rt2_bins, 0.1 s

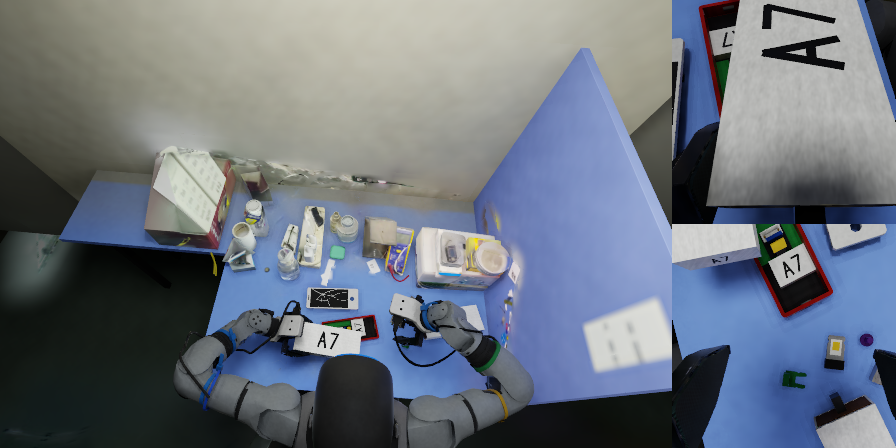R 227 -119 155, 8 46 -88, 96 -26 -5, 81. L 183 116 91, -6 -80 -59, -100 6 3, 74. Camera 6 42 1026, 50 2 -87, 8 -100 2

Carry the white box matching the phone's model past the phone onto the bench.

0 128 126 127 131 127 126 0 125 131 126 127 128 129 42
